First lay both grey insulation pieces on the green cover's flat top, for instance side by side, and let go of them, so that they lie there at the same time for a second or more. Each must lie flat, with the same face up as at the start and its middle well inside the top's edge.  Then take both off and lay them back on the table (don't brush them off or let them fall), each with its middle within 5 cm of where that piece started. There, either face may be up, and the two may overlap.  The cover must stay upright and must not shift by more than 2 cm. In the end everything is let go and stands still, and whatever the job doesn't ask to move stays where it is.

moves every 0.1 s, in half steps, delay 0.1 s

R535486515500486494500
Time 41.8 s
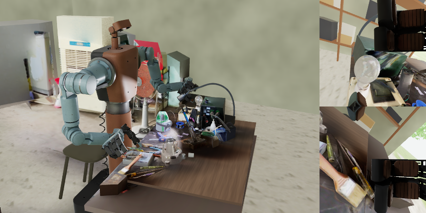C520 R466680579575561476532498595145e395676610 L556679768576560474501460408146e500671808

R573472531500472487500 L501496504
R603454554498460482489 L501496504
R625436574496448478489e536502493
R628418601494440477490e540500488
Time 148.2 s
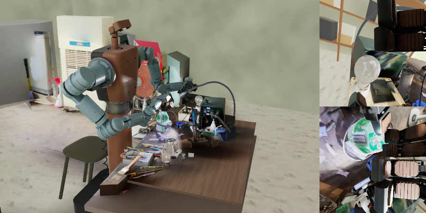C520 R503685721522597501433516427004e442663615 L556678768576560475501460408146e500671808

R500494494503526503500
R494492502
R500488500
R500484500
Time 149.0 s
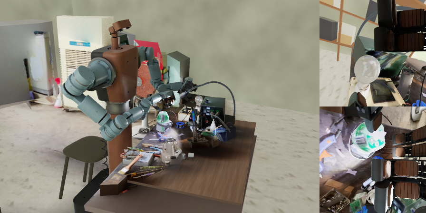C520 R504679720514599494427506432047e449658610 L556678768576560475501460408146e500671808

R500500500499500498514
hold
hold
hold
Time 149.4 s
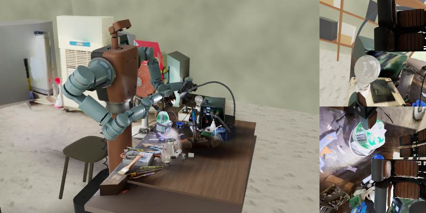C520 R505679720516599493427506432068e451656610 L556678768576560475501460408146e500671808

hold
R506502504500502500500
R512504509500506500500
R506506506
R499508503
R500504500
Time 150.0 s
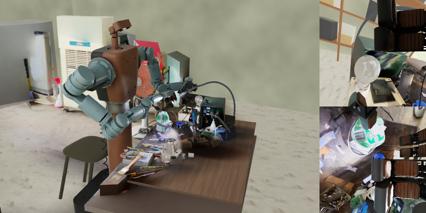C520 R506680720515598492425506434068e450657611 L556678768576560475501460408146e500671808

hold
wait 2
R501500504
R500500506
R499500504
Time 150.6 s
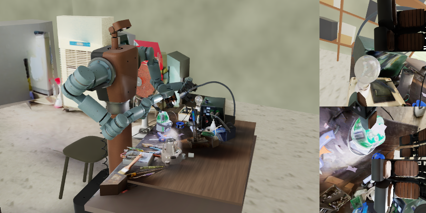C520 R506681721515598492425506434068e450658612 L556678768576560475501460408146e500671808

hold
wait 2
R500502500
R498504501
R497508499
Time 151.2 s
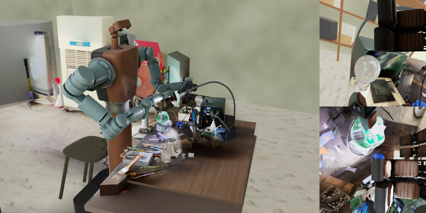C520 R506681721515598492425506434068e449658613 L556678768576560475501460408146e500671808

R499514498
R501512497
R499508496
R498504494502498499496
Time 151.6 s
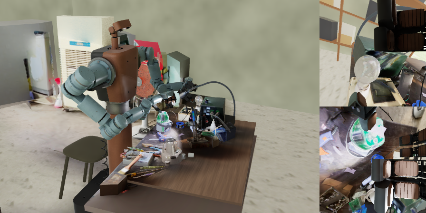C520 R506682722515599493426507434067e448659613 L556678768576560475501460408146e500671808

R498502494505498496500
R496502495507498495494
R494504496506498498494
R496504495506498498492
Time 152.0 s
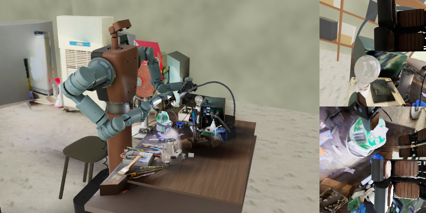C520 R505682721518598497427512433060e444662613 L556678768576560475501460408146e500671808

R496502495507496495494
R496504495505498496493
R497506497504498499495
R497504497504496499492
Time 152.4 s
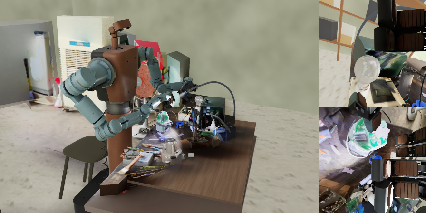C520 R504682720521598502429517431049e441665613 L556678768576560475501460408146e500671808

R499504496504498499494
hold
hold
hold
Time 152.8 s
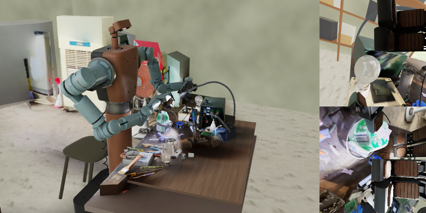C520 R504683719522597504430519431042e439666613 L556678768576560475501460408146e500671808

hold
R500492500
R500484500
R505482502488502507518
R508482505476504515517
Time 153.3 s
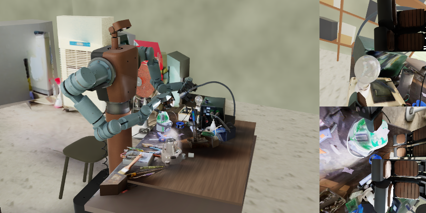C520 R504682719520598501429515431047e441664612 L556678768576560475501460408146e500671808

R512484504484500504519
R514488503496498495513
R505498502500500500505
R501506502
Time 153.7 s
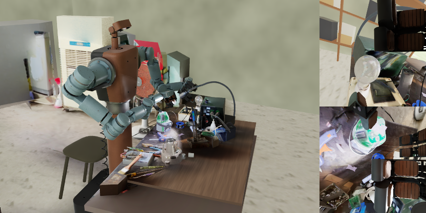C520 R506680720516598492428506431068e452656610 L556678768576560475501460408146e500671808

R500506500
hold
hold
hold
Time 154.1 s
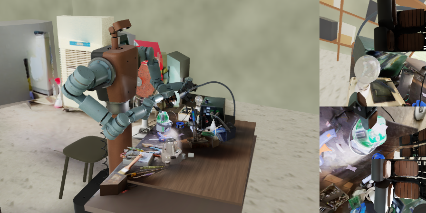C520 R506681720515598492428506431068e452656610 L556678768576560475501460408146e500671808

R499500504
R498500507500504500500
R497500503
hold
hold
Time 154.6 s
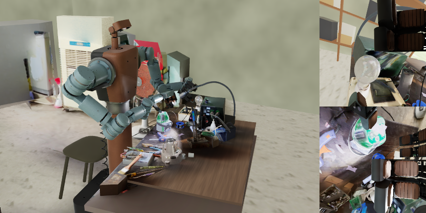C520 R506681720515598492427506432068e451656611 L556678768576560475501460408146e500671808

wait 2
R501502502
R501506502
R498510501
R500514500
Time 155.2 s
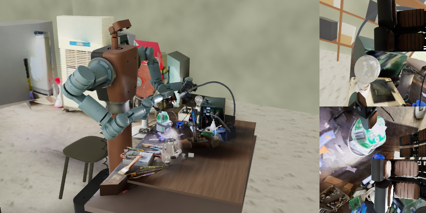C520 R506681720515598492427506432068e450657612 L556678768576560475501460408146e500671808

R499510498
R501506496
R499504496504498499496
R496504495505498496500
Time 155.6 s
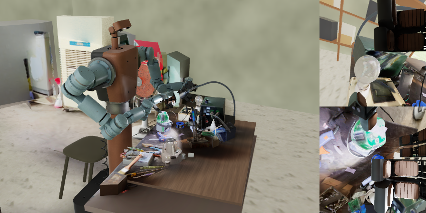C520 R505682721516599494427507432067e449659612 L556678768576560475501460408146e500671808

R495504493506498498493
R496502495508496497495
R496504495507498495493
R496504495507498495494
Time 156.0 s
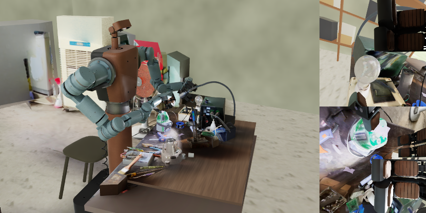C520 R505682720519598499429513431058e444662612 L556678768576560475501460408146e500671808

R497504497506498498492
R497506497504498499495
R497504497504496499493
R499504496502498499495
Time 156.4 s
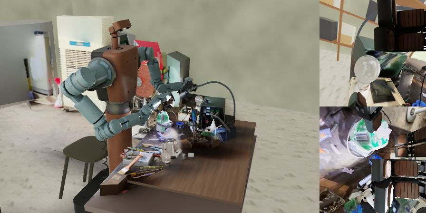C520 R504683719522598503431518430046e441665612 L556678768576560475501460408146e500671808

R499504498
hold
hold
hold
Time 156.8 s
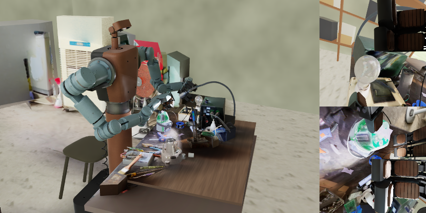C520 R503683719522597504432518429042e441665612 L556678768576560475501460408146e500671808

R500494500
R500486500
R505482502488500507517
R510482505478502514517
R514484503484502504519
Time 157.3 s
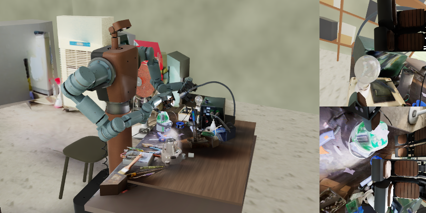C520 R504681719516599498430510429054e446661610 L556678768576560475501460408146e500671808

R512490504495500498513
R505500502500498500505
R503506501
R500504500
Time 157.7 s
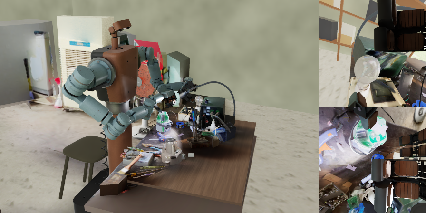C520 R506680719516599493430506429068e453655609 L556678768576560475501460408146e500671808

R498500501
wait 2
R498498507500502500500
R498494511500504500500
R498500507
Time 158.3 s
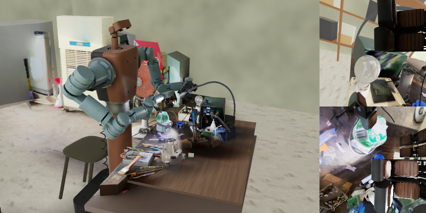C520 R506680720515599492429506430068e452655610 L556678768576560475501460408146e500671808

R499508503
R498504501
hold
hold
